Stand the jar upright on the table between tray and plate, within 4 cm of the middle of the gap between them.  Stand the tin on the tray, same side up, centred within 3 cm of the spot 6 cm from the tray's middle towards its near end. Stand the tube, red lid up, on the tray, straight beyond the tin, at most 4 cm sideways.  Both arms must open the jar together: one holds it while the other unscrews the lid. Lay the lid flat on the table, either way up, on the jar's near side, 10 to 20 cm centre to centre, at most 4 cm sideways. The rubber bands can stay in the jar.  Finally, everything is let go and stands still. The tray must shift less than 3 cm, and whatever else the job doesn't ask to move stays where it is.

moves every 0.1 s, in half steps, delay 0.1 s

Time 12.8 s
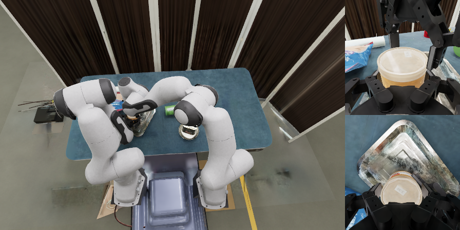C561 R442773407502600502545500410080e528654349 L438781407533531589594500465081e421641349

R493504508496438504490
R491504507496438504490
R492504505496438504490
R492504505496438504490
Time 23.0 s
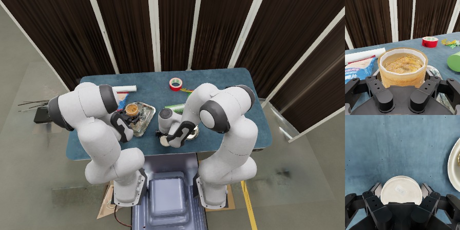C561 R496787365500600500600500499080e551632333 L438766407533531589594500465081e428629332

hold
hold
hold
hold
R502498500500500500514
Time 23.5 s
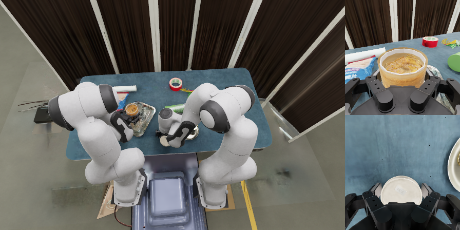C561 R496787365500600500600500499080e551632333 L438766407533531589594500465081e428630332

R502498500500500500505
R502498500500500500505
hold
hold
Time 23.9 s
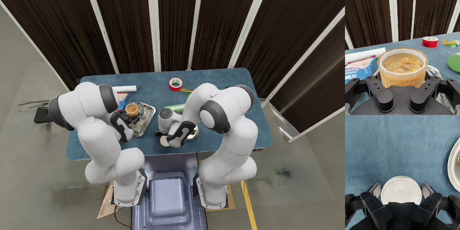C561 R496787365500600500600500499085e551632333 L438766407533531589594500465081e428630332

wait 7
R502492502 L529498492500506500490
R502486502 L559498484500512500490
R502484502 L571500481500514500490
R504470502 L584500474500528500490
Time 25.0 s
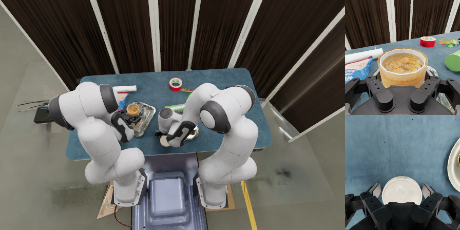C561 R496786366499600501600501498085e552631332 L444766407537531587592500461081e429630332

R508460503 L588498472500538500490
R518438503500494498500 L586498472500544500490
R528418504500488496500 L580498477500544500490
R534420502502488496500 L565498486500538500490
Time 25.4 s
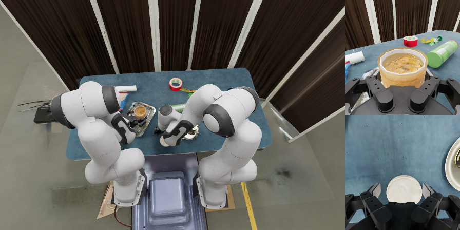C561 R495781367498600499600502499085e553629327 L454766403552531580584501445081e430630333

R540424503506474494500 L571500489498542500490
R542428503507462492500 L579502487496546500490
R542430503506452494500 L589506484496552498490
R540430505504450494500 L593510484494554500490
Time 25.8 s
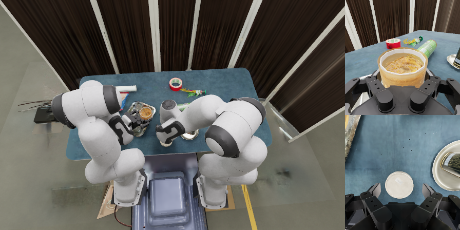C561 R498770368498600498599502512085e551624309 L465765399568530567569502428081e431630333

R540432507504448496500 L593514484494554500490
R542436505504448498500 L593516484492554501490
R548444507502448500500 L591518484492554501490
R554454508500446500500 L591520484494556504490
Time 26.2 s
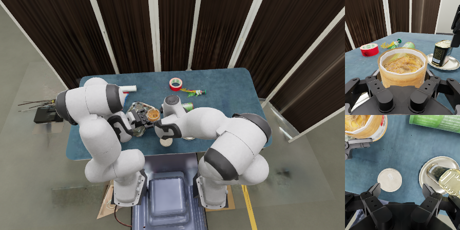C561 R505760370500600501592500540085e550623293 L480764395586529542543502410081e432631337

R558466508500446500500 L587532486494556504490
R560476508498446500500 L583542488494556506490
R558488508498450502500 L565570492494546506490
R558494506498452502500 L548594497494538506490
